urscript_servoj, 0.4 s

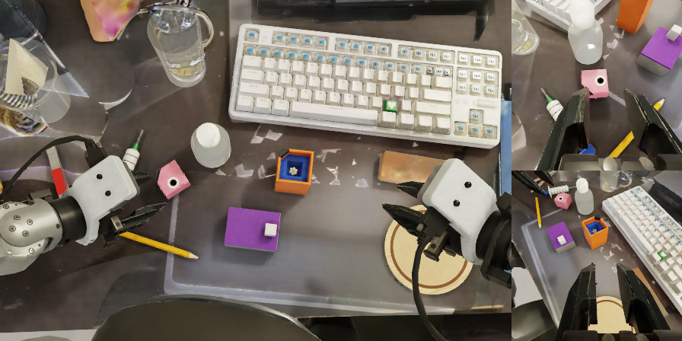R joints 3 -78 -2 -32 53 27 37, 225 -137 144, 35 69 -63, 89 -45 -1, 21. L joints -48 98 -96 -25 -57 -16 -2, 210 144 62, 48 -61 -63, -79 -61 -1, 35. Camera 100 0 729, 23 3 -97, 14 -99 0
servoj([0.0589, -1.3544, -0.0342, -0.5623, 0.9232, 0.4724, 0.6460]) # right
rq_move(188) # right
servoj([-0.8420, 1.7106, -1.6687, -0.4298, -0.9879, -0.2755, -0.0385]) # left
rq_move(145) # left

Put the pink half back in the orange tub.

rq_move(190) # right
servoj([-0.7999, 1.7028, -1.6865, -0.3737, -1.0012, -0.3739, -0.0187]) # left
rq_move(141) # left
